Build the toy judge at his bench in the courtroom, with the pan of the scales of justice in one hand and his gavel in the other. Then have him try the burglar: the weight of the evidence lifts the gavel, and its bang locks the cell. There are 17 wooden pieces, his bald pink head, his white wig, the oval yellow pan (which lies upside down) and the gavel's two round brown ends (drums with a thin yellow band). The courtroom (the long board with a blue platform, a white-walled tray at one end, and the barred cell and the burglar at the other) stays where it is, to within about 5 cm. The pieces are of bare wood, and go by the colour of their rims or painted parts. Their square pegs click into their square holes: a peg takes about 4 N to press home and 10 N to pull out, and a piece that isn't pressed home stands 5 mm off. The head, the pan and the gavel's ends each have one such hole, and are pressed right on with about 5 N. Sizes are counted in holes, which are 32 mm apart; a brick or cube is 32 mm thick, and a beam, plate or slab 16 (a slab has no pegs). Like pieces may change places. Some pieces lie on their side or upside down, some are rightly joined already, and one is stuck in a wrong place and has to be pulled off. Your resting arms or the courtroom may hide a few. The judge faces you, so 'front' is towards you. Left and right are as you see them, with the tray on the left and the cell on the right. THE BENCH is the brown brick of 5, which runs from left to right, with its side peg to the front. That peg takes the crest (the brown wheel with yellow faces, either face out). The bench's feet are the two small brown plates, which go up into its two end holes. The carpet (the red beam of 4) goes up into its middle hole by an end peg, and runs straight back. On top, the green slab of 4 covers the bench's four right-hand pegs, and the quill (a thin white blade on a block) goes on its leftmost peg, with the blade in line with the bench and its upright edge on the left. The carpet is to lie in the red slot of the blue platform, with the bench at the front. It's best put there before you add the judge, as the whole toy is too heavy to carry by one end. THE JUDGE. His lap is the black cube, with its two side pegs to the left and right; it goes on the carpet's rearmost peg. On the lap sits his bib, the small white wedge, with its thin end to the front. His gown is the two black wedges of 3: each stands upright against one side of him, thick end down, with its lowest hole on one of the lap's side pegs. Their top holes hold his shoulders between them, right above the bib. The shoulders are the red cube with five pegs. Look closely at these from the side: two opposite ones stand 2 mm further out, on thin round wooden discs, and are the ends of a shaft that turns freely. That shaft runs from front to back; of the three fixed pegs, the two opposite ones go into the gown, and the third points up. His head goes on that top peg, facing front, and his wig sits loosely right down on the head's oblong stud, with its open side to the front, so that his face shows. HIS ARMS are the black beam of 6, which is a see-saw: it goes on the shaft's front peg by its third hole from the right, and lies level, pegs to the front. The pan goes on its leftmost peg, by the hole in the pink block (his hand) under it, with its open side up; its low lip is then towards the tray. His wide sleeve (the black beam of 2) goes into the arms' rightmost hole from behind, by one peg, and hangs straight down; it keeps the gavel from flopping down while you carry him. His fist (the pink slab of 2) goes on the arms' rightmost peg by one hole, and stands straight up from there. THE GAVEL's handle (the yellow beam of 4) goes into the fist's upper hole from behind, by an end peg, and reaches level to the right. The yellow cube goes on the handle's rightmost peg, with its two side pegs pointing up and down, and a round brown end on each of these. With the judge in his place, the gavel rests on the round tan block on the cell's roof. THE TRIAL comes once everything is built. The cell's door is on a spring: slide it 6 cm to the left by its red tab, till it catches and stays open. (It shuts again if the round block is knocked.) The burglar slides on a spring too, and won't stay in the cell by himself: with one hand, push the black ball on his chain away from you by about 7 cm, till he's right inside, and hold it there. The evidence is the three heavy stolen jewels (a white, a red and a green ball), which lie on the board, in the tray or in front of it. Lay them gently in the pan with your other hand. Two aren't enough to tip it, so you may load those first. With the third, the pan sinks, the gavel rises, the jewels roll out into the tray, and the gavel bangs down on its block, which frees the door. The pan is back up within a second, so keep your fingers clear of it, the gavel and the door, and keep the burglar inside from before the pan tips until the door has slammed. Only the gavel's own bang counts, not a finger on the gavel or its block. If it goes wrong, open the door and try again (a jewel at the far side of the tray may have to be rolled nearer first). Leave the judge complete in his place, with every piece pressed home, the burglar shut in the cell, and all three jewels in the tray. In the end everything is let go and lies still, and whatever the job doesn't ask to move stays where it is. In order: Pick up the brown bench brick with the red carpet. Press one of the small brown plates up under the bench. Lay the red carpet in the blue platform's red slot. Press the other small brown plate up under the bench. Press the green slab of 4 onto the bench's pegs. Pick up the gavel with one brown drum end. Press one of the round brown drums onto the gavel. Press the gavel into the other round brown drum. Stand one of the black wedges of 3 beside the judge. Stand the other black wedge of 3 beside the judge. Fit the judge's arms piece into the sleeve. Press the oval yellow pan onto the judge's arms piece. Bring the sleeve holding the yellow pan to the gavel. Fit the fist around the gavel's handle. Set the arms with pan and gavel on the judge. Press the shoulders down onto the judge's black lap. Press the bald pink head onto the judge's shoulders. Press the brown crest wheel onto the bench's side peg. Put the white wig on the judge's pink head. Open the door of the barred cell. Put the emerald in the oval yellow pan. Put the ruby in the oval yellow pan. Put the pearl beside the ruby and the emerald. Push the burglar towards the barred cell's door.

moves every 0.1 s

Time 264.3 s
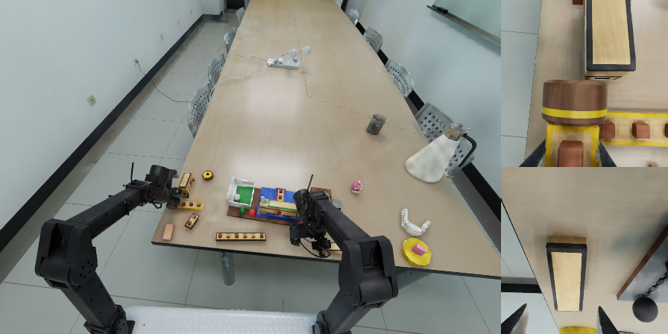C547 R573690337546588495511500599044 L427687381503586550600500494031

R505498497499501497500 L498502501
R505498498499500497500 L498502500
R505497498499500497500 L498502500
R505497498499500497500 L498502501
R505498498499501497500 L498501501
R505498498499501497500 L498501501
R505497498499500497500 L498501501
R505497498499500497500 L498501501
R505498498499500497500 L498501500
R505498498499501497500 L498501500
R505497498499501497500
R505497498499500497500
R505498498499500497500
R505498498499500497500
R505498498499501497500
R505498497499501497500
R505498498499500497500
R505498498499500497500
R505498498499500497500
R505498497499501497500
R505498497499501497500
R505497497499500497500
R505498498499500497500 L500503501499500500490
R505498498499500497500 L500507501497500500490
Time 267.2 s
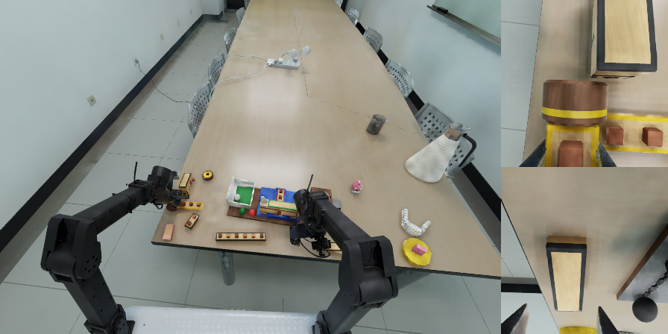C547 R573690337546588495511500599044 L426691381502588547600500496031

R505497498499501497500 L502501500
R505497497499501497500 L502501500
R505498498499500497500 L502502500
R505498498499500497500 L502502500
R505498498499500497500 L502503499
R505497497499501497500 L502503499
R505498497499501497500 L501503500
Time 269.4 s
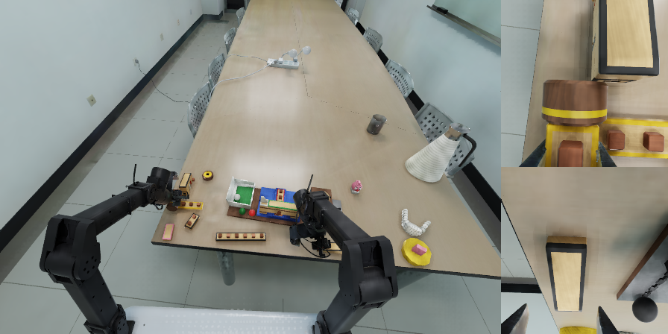C547 R573690337546588495511500599044 L426691382502587549600499496031

R505497498499500497500 L500506498496501500490
R505498498499500497500 L500512494495501500490
R505498498499500497500 L501516490494501500490
R505498498499501497500 L501517489493501501490
R505498497499501497500 L501520486492501501490
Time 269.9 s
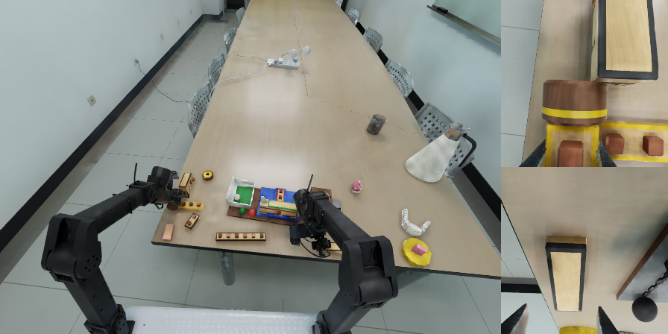C547 R573690337546588495511500599044 L426691383502587549600499496031

R505498497499500497500 L500522485491501501490
R505498498499500497500 L500524483490501500490
R505497498499500497500 L500527482490502500490
R505497498499501497500 L500527481489501501490
R505497498499501497500 L499527480488501501490
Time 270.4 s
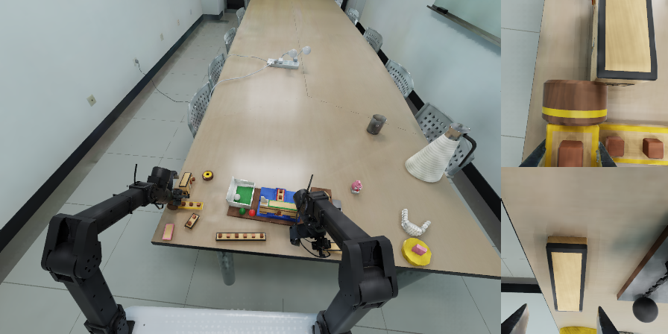C547 R573690337546588495511500599044 L426691383502586550600500496031

R505497498499500497500 L499528479488502502490
R505498498499500497500 L500528478488502501490
R505498498499500497500 L500527478488501500490
R505498498499501497500 L500527479488501500490
R505498497499501497500 L500527479488501501490
R505498497499500497500 L500527479488501501490
R505498498499500497500 L500527479488501501490
R505497498499500497500 L499527479488501501490
R505497498499501497500 L499527479488501501490
R505497498499501497500 L500527479488501501490
R505497498499500497500 L500527479488502501490
R505498498499500497500 L499527479488501501490
R505498498499500497500 L499527479488501501490
R505498498499501497500 L500527479488501501490
R505498497499501497500 L500527479488501501490
R505498497499500497500 L499527479488501501490
R505498498499500497500 L499527479488501501490
R505497498499500497500 L500527479488501501490
R505497498499501497500 L500527479488502501490
R505497498499501497500 L499527479488501501490
R505497498499500497500 L500527479488501501490
R505498498499500497500 L500527479488502501490
R505498498499500497500 L499527479488501501490
R505498498499501497500 L500527479488501501490
R505498497499501497500 L500527479488502501490
R505497497499500497500 L499527479488501501490
R505498498499500497500 L500527479488501501490
R505498498499500497500 L499527479488501501490
R505497498499501497500 L499527479488501501490
R505497497499501497500 L500527479488501501490
R505498498499500497500 L500519485491501501490
R505498498499500497500 L500511492495501501490
R505498498499500497500 L500507495497500500490
R505498497499501497500 L500502499499500500490
R505498497499501497500 L500503498
R505498497499500497500 L500504498
R505498498499500497500 L500498498
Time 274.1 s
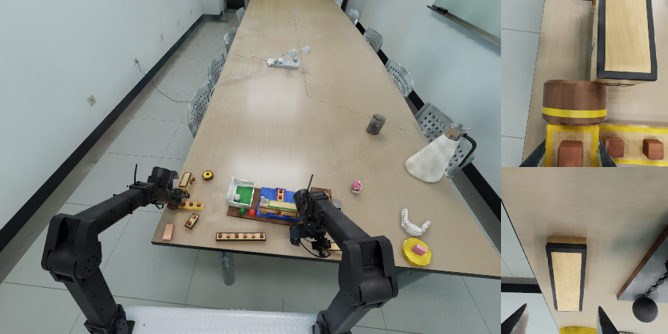C547 R573690337546588495511500599044 L426691383502586551600500497031

R505497498499500497500 L500492498
R505497498499501497500 L501493495498501500490
R505497498499501497500 L502495493498502500490
R505497498499500497500 L502496493
R505498498499500497500 L502499495
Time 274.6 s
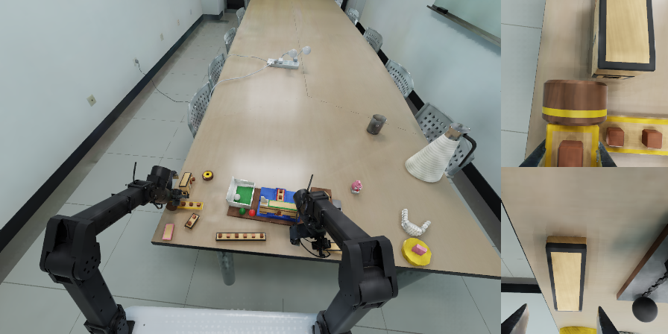C547 R573690337546588495511500599044 L425690382502588548600500497031

R505498498499500497500 L503503497
R505498498499501497500 L503502498
R505497497499501497500 L503499500
R505497498499500497500 L503499500
R505498498499500497500 L503499500
R505498498499500497500 L503499499
R505498498499501497500 L502499499
R505498497499501497500 L502499499
R505497497499500497500 L503498500
R505498498499500497500 L503498500
R505498498499500497500 L503498500
R505498498499501497500 L503498500
R505497497499501497500 L503498500
R505497497499500497500 L502498500
R505498498499500497500 L502498500
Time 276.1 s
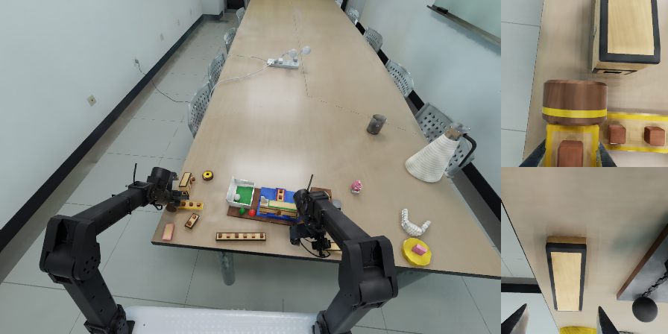C547 R573690337546588495511500599044 L426691381502588548600500496031

R505498498499500497500
R505497498499501497500
R505497497499501497500
R505498498499500497500
R505498498499500497500
R505498498499500497500
R505498497499501497500
R505498497499501497500
R505498497499500497500
R505498498499500497500
R505497498499500497500
R505497498499501497500
R505497498499501497500
R505497498499500497500 L500495500
R505498498499500497500 L500489500
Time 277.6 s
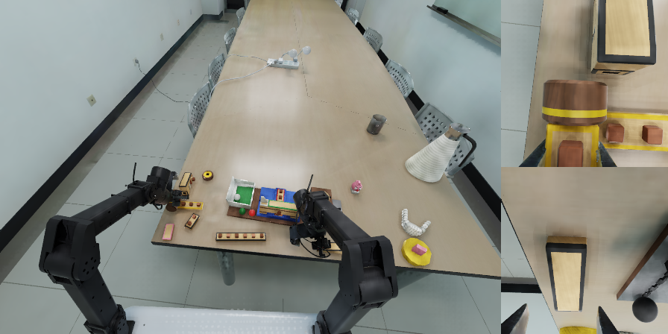C547 R573690337546588495511500599044 L426690381502588548600500496031

R505498498499500497500 L501491501
R505497498499501497500 L502496502501501501490
R505497498499501497500 L502503501
R505498498499500497500 L501507501
R505498497499500497500 L499506501
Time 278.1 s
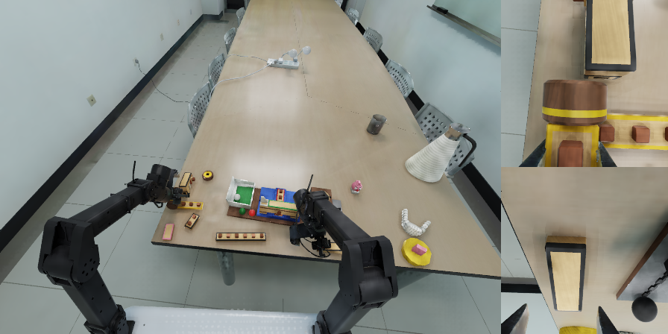C547 R573690337546588495511500599044 L427688382503587549600500494031

R505498498499500497500 L499506500
R505498497499501497500 L499505500
R505497497499501497500 L499505500
R505497498499500497500 L499505500
R505498498499500497500 L499505500
R505498498499500497500 L499504500
R505497498499501497500 L499502500
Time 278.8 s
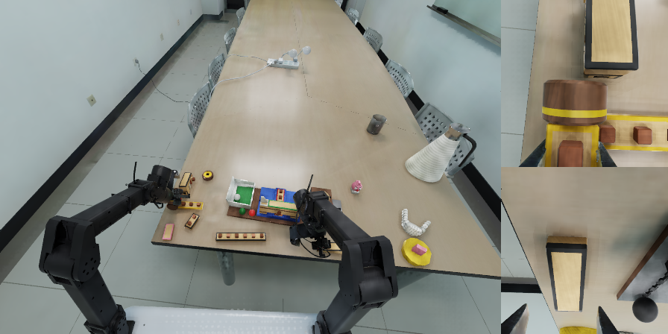C547 R573690337546588495511500599044 L427689382503587549600500494031

R505497498499501497500
R505497498499500497500
R505498498499500497500
R505498498499500497500
R505498498499501497500
R505498497499501497500
R505498497499500497500
R505498498499500497500
R505498498499500497500
R505497498499501497500
R505497498499501497500
R505497498499500497500
R505498498499500497500
R505498498499500497500
R505498498499501497500
R505497497499501497500
R505497497499500497500
R505498498499500497500 L499502500
R505498498499500497500 L497505500
R505498498499501497500 L498505500
R505498497499501497500 L500504500
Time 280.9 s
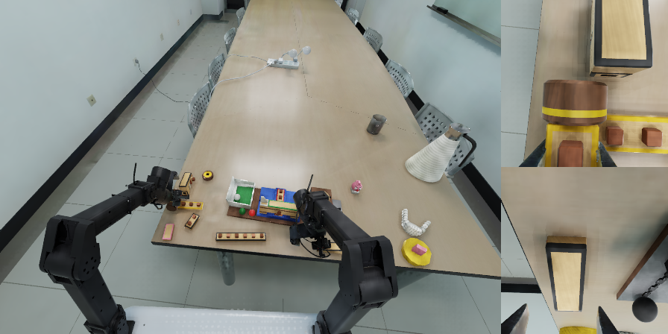C547 R573690337546588495511500599044 L426691381502587549600501495031

R505497498499500497500 L501502500
R505497498499500497500 L501502500
R505498498499500497500 L501502499
R505498498499501497500 L500502499
R505498498499501497500 L501501498
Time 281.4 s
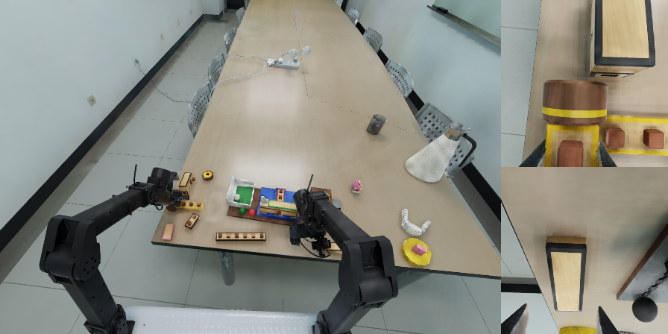C547 R573690337546588495511500599044 L426691382502587549600501495031

R505497498499500497500 L503502496
R505497498499500497500 L503502497
R505498498499500497500 L503502499
R505498498499501497500 L499503499
R505498498499501497500 L497503499
R505498498499500497500 L498503496
R505497498499500497500 L498503494
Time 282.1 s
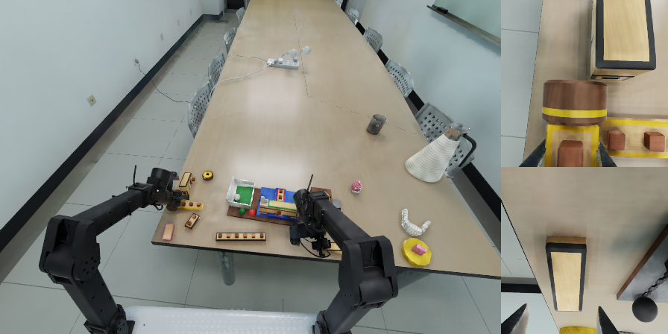C547 R573690337546588495511500599044 L426691382502586551600500495031

R505498498499500497500 L501504493
R505498498499501497500 L504504492
R505498498499501497500 L504504495
R505498497499500497500 L502504497497500501490
R505498498499500497500 L500504497497500500490
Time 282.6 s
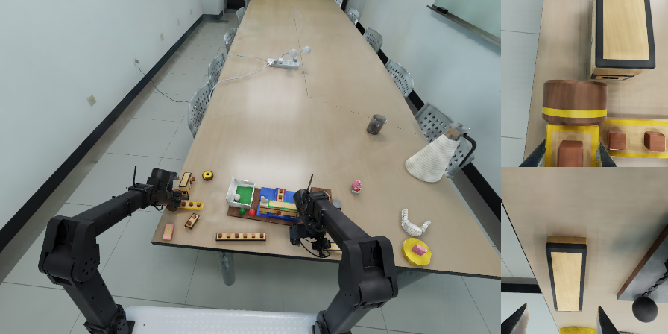C547 R573690337546588495511500599044 L426691382502586551600501495031

R505497498499500497500 L498504497
R505497497499501497500 L500504498
R505497498499501497500 L502504498
R505497498499500497500 L501510494496500500490
R505497498499500497500 L500515491494500500490
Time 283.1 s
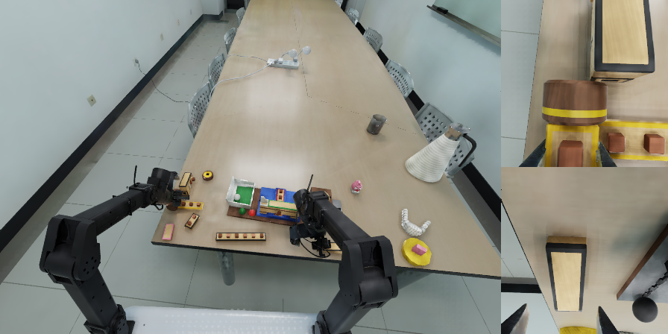C547 R573690337546588495511500599044 L426691382502586551600501495031

R505497498499500497500 L500516490494500500490
R505498498499501497500 L500518488493501501490
R505498498499501497500 L500521485491501501490
R505497498499500497500 L500523484490500501490
R505497498499500497500 L499525482490500501490
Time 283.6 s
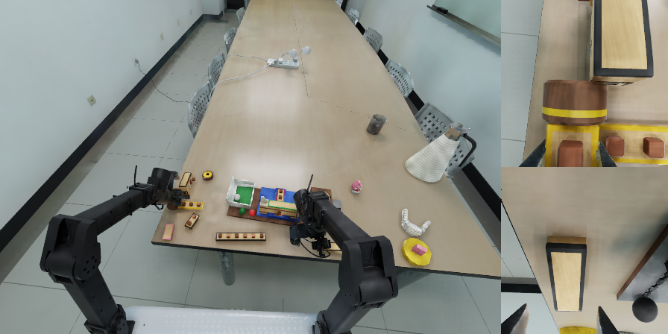C547 R573690337546588495511500599044 L426691383502585552600501495031

R505498498499500497500 L499526481489500501490
R505498498499501497500 L498526480489501501490
R505497498499501497500 L498527479488501502490
R505497498499500497500 L499527479488501501490
R505498498499500497500 L500526479488500500490
R505498498499500497500 L499526479488500501490
R505498498499500497500 L498526480488500501490
R505498497499501497500 L499526480488501501490
R505498497499501497500 L499526479488501501490
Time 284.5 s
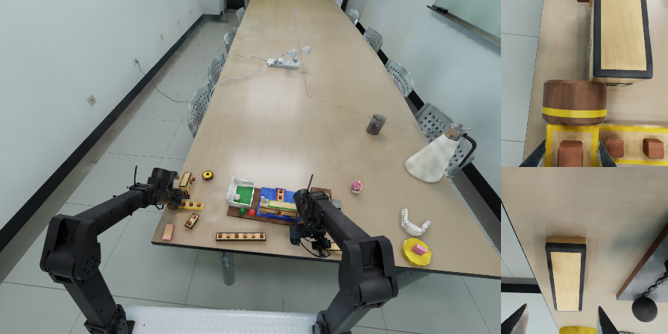C547 R573690337546588495511500599044 L426691383502585552600501495031

R505498497499500497500 L499526479489501501490
R505498497499500497500 L499526480489500501490
R505497497499500497500 L499526480488500501490
R505497498499501497500 L499526479488501501490
R505497498499501497500 L499526479488501501490
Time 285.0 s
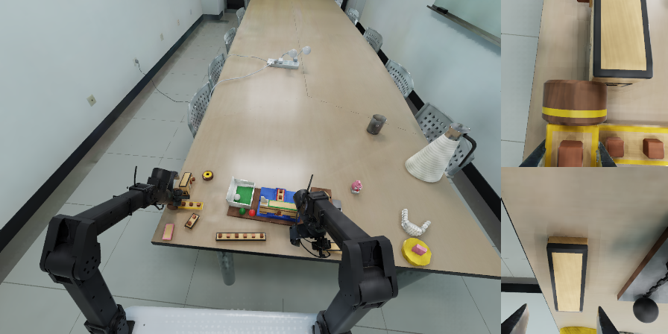C547 R573690337546588495511500599044 L426691383502585552600501495031

R505497498499500497500 L499526480488500501490
R505497498499500497500 L499526479488500501490
R505497498499500497500 L499526479488501501490
R505497498499501497500 L499526480488501501490
R505497498499501497500 L499526479488501501490
R505497498499500497500 L499526479489500501490
R505498498499500497500 L499526480489500501490
R505498498499500497500 L499526480488500501490
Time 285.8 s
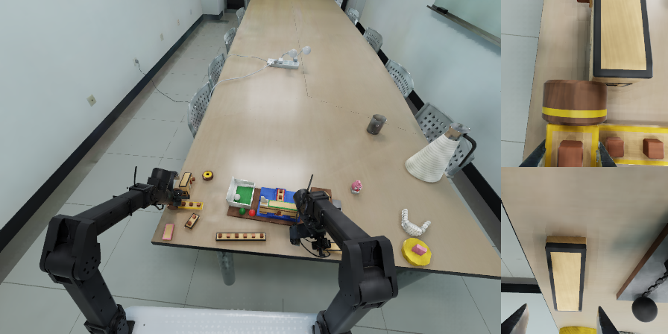C547 R573690337546588495511500599044 L426691383502585553600501495031

R505498498499501497500 L499526479488501501490
R505498497499501497500 L499526479488501501490
R505498497499500497500 L499526480488501501490
R505498498499500497500 L499526479488500501490
R505498498499500497500 L499526479488500501490
R505497497499501497500 L499526480489500501490
R505497497499501497500 L499526479489501501490
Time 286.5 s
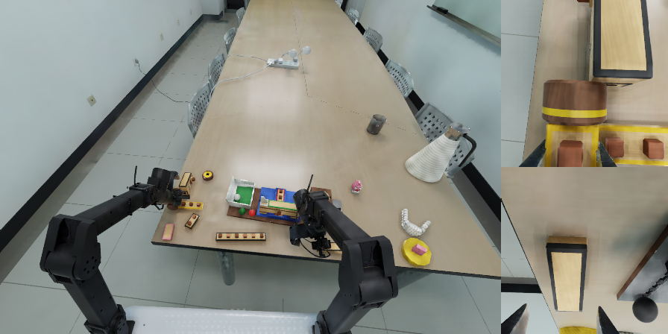C547 R573690337546588495511500599044 L426691383502585552600501495031

R505497498499500497500 L499526480488501501490
R505497498499500497500 L499526480488501501490
R505497498499500497500 L499526479488500501490
R505497498499501497500 L499526479488500501490
R505497498499501497500 L499526479488501501490
R505497498499500497500 L499518486492501501490
R505498498499500497500 L500510492495500501490
R505498498499500497500 L500506496497500500490
R505498498499501497500 L500502499499500500490
R505498497499501497500 L500503498
R505498497499500497500 L500504498
R505498498499500497500 L500498498
R505497498499500497500 L500492498
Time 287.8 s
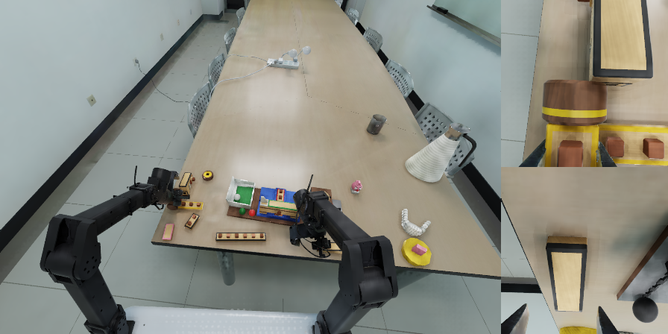C547 R573690337546588495511500599044 L426691383502586552600501495031

R505497498499501497500 L500493495497500500490
R505497498499501497500 L501494494497500500490
R505497498499500497500 L501495494
R505498498499500497500 L501497496
R505498498499500497500 L502500499
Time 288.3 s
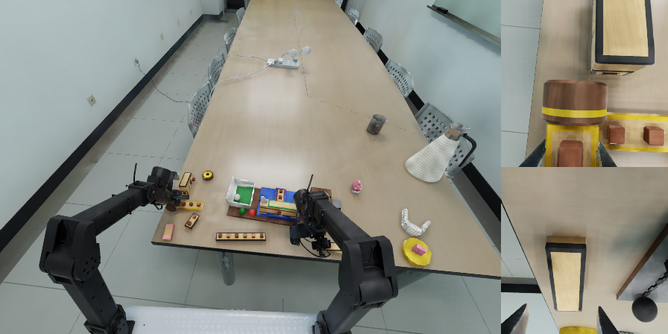C547 R573690337546588495511500599044 L426691381501587548600502495031

R505498498499501497500
R505498497499501497500 L502498500
R505498497499500497500 L501498500
R505498498499500497500 L501498500
R505498498499500497500 L502498500
R505497498499501497500 L502497500
R505497498499501497500 L501497500
R505497498499500497500 L501497500
R505498498499500497500 L502497500
R505498498499500497500 L502497500
R505498498499501497500 L502497500
R505498497499501497500 L502497500
R505497497499500497500 L502497500
R505498498499500497500 L501497500
R505498498499500497500 L501497500
R505498498499501497500 L501497500
R505497497499501497500 L501498500
R505497497499500497500 L501498500
R505498498499500497500 L501498500
R505498498499500497500 L501498500
R505498498499501497500 L501498500
R505497497499501497500 L501498500
R505497497499500497500 L501498500
R505498498499500497500
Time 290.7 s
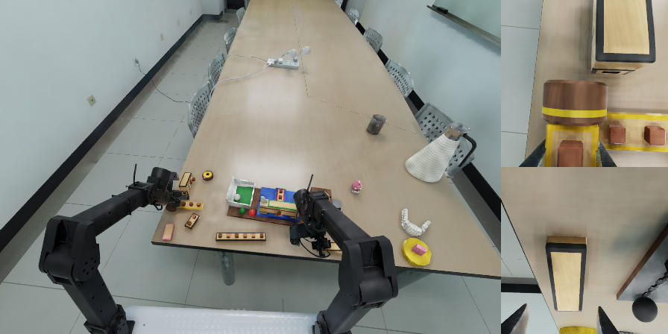C547 R573690337546588495511500599044 L426691381501587549600502495031

R505498498499500497500
R505497498499501497500
R505498497499501497500
R505498498499500497500 L500494500
R505498498499500497500 L500489500
R505498497499500497500 L502490502
R505497497499501497500 L503495503
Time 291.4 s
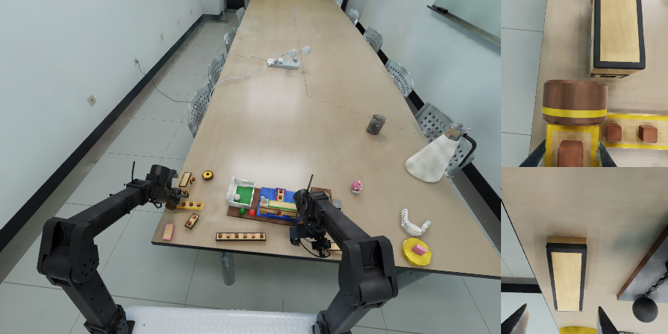C547 R573690337546588495511500599044 L426688381501587549600501495031

R505497497499501497500 L502502501
R505497498499500497500 L501507501
R505497498499500497500 L500507500
R505497498499500497500 L500506500
R505497498499501497500 L500504500
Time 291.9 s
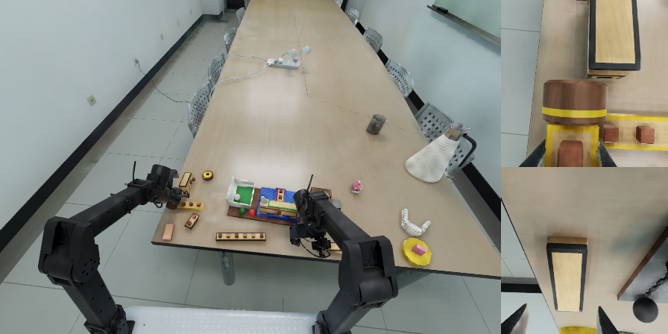C547 R573690337546588495511500599044 L426688382502587549600501494031

R505497498499501497500 L500503501
R505497498499500497500 L499504500
R505498498499500497500 L499504500
R505498498499500497500 L500504500
R505498498499501497500 L500503500
R505498497499501497500 L500503500
R505497497499500497500 L500503501
R505497498499500497500 L500503500
R505498498499500497500 L500503500
R505498498499501497500 L500503501
R505498498499501497500 L500503501
R505497498499500497500 L500503500
R505498498499500497500 L500503500
R505498498499500497500 L500503500
R505498498499501497500 L499503501
R505497497499501497500 L500503501
R505498497499500497500 L500503500
R505498498499500497500 L500502500
R505498498499500497500 L499502501
R505497498499501497500 L499502501
R505497498499501497500 L500502500
R505497498499500497500 L500502500
R505498498499500497500 L500502501
R505498498499500497500 L500502501
R505497498499501497500 L500504501
R505498497499501497500 L500506502
R505498498499500497500 L499507501
R505498498499500497500 L499507500
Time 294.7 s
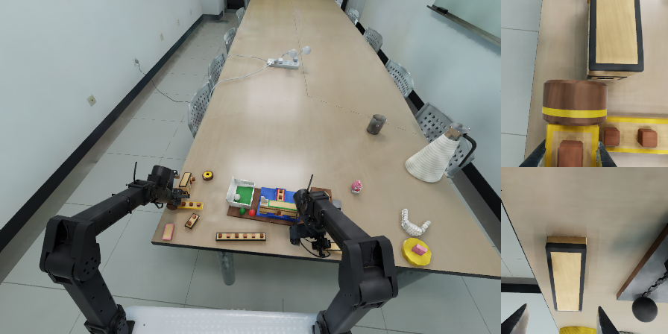C547 R573690337546588495511500599044 L426689382502587549600501494031

R505498498499500497500 L500506500
R505498497499501497500 L500505501
R505498497499501497500 L501505500
R505497497499500497500 L501505499
R505498498499500497500 L500505500
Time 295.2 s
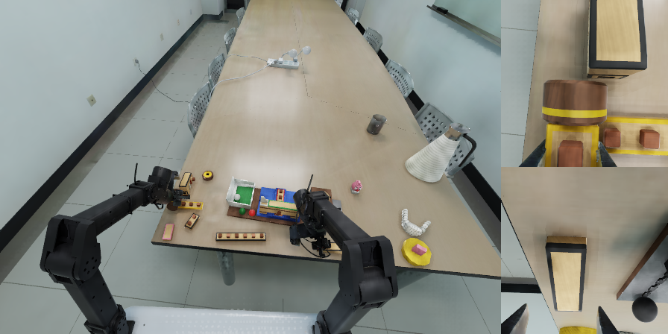C547 R573690337546588495511500599044 L426691382502587549600501494031

R505498498499500497500 L500504502
R505497497499501497500 L497504501
R505497497499501497500 L495504499
R505498498499500497500 L498503496
R505498498499500497500 L499502494
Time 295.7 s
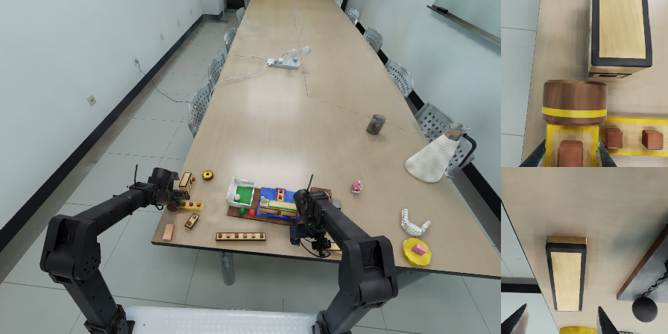C547 R573690337546588495511500599044 L426692381502587549600501494031

R505498498499500497500 L502503495
R505497497499501497500 L505501500
R505497497499501497500 L502500503
R505498497499500497500 L500501505
R505498498499500497500 L496502503
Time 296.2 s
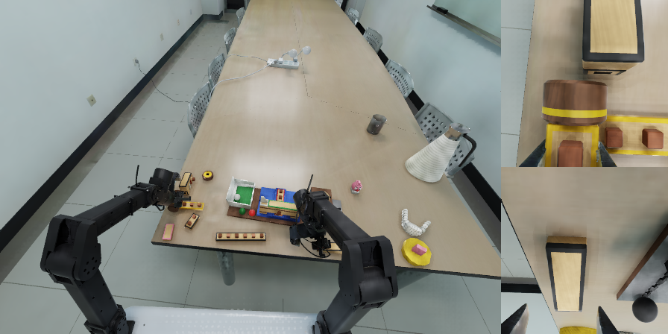C547 R573690337546588495511500599044 L427692381502587549600501494031

R505497498499500497500 L494502500
R505497498499501497500 L496502497
R505497498499501497500 L500502495
R505497498499500497500 L502500500
R505498498499500497500 L503499507
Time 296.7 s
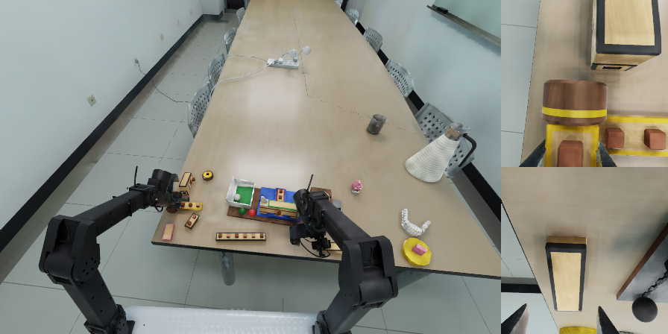C547 R573690337546588495511500599044 L426692381501587549600501495031

R505498498499500497500 L501505503498500500490
R505498498499501497500 L500511496496500500490
R505497497499501497500 L499513492495501501490
R505497497499500497500 L499513492495501500490
R505498498499500497500 L499515490495501500490
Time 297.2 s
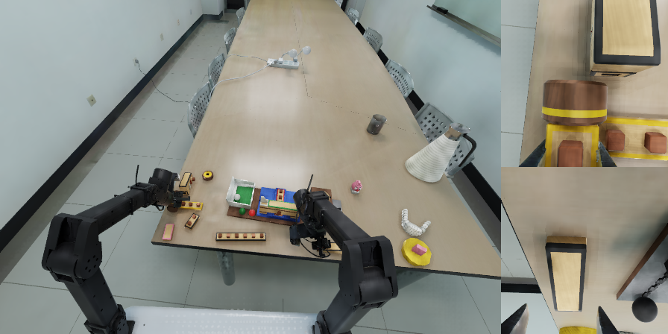C547 R573690337546588495511500599044 L426693382501587549600501495031

R505498498499500497500 L500517489494500501490
R505498497499501497500 L500518487493500501490
R505497497499501497500 L498518486492501501490
R505498497499500497500 L498518486492501501490
R505498498499500497500 L498517485492501501490
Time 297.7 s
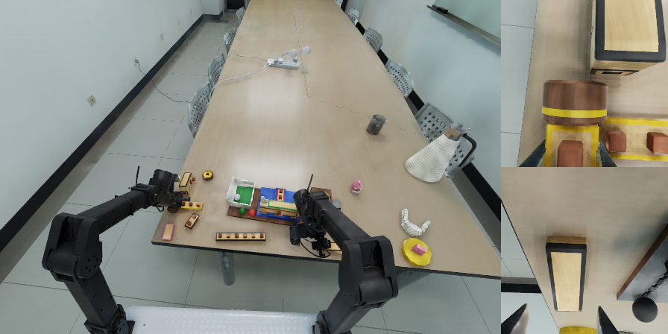C547 R573690337546588495511500599044 L426694381501587549600501495031

R505497498499500497500 L499516486492501501490
R505497498499501497500 L500516486492501500490
R505497498499501497500 L499516486492500501490
R505497498499500497500 L499516487492500501490
R505498498499500497500 L498516487492501501490
R505498498499500497500 L498516486492501501490
R505497498499501497500 L499516486492501501490
R505497497499501497500 L499516486492501501490
R505498498499500497500 L498516486492500501490
R505498498499500497500 L499516486492500501490
R505498498499500497500 L499516486492501501490
R505498497499501497500 L498516486492501501490
R505498497499501497500 L498516487492501501490
R505498497499500497500 L499516487493500501490
R505498497499500497500 L499516486493500501490
R505497497499500497500 L498516487492501501490
R505497498499501497500 L498516487492501501490
R505497498499501497500 L499516486492501501490
R505497498499500497500 L499516486492501501490
R505497498499500497500 L499516486492501501490
R505497498499500497500 L499516486492500501490
R505497498499501497500 L498516487492500501490
R505497498499501497500 L498516487492501501490
R505497498499500497500 L499516486492501501490
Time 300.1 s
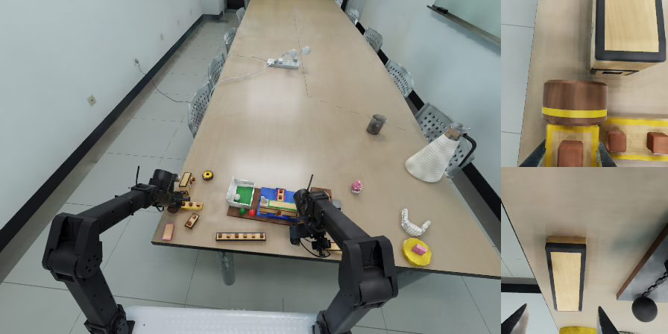C547 R573690337546588495511500599044 L426694381501587549600501495031

R505498498499500497500 L499516486493501501490
R505498498499500497500 L499516486493500501490
R505498498499501497500 L498516487492500501490
R505498497499501497500 L498516487492501501490
R505498497499500497500 L499516486492501501490
R505498498499500497500 L499516486492501501490
R505497498499500497500 L498516487492500501490
R505497498499501497500 L498516486492501501490
R505497498499501497500 L499516486492501501490
R505497498499500497500 L499511491495500501490
R505498498499500497500 L499506495497500501490
R505498498499500497500 L499504497498500500490
R505498498499501497500 L499501499499500500490
R505498497499501497500
R505497497499500497500 L500502499
R505498498499500497500 L500503499499500500521
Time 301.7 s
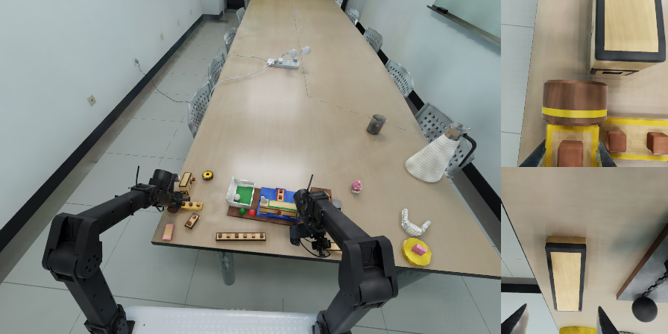C547 R573690337546588495511500599044 L426694381501587549600501495032

R505498498499500497500 L500503498499500500521
R505498497499501497500 L501502499499500500517
R505498497499501497500 L500503499
R505498497499500497500 L500503499
R505498498499500497500 L500502499
R505497498499500497500 L500502499
R505497498499501497500 L500503499
R505497498499501497500 L500503499
R505497498499500497500 L499494494
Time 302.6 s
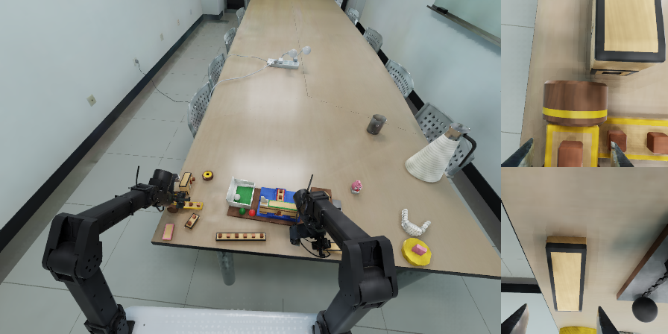C547 R573690337546588495511500599044 L426694381501587549600501495050

R505498498499500497500 L499485489
R505497498499500497500 L499474483499500501506
R505497498499501497500 L499470480499500501506
R505498498499501497500 L502464492496500501506
R505498498499500497500 L504460505494499500500
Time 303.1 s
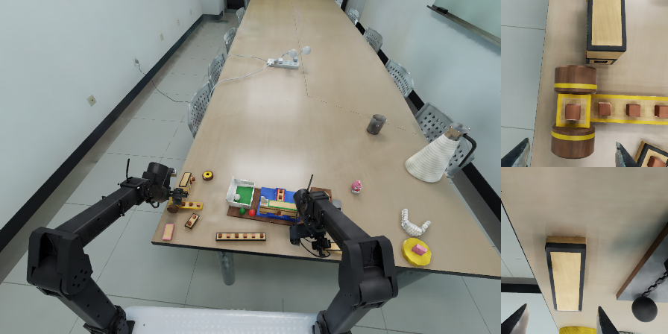C547 R573690337546588495511500599044 L427678378502587549600501495057

R505498497499500497500 L506470517492499500500
R505498497499500497500 L507485520489499501500
R505497497499501497500 L508492522488499501500
R505497498499501497500 L509496523487499500500
R505497498499500497500 L509500521487499500500
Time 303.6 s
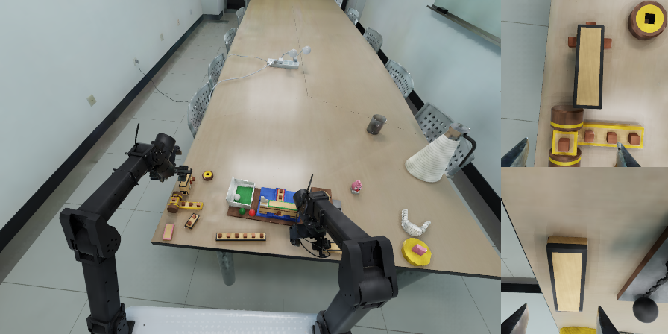C547 R573690337546588495511500599044 L431668393500592539600501496057

R505497498499500497500 L507505515487499500500
R505497498499500497500 L504513506489499500500
R505497498499501497500 L502517500492499500500
R505497498499501497500 L501517500494500500500
R505497498499500497500 L501514501496500499500
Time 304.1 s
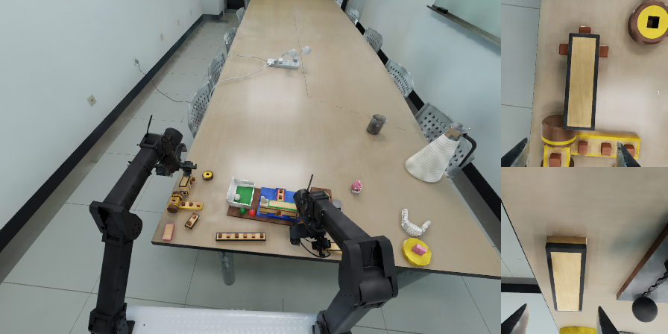C547 R573690337546588495511500599044 L432672397500596529600501497057

R505498498499500497500 L501511500497500499500
R505498498499500497500 L501510500
R505498498499501497500 L501511501
R505498497499501497500 L501512501
R505498497499500497500 L501512501
